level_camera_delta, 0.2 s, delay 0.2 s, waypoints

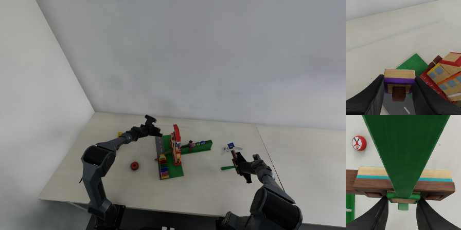R 415 798 348, -2 90 43, 27 42 -87, 30. L -82 748 577, 45 65 61, 84 -8 -53, 31. Camera 906, 2 72 69, 100 -3 0

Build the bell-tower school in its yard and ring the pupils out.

R531449530515480462470 L525480471509540499469
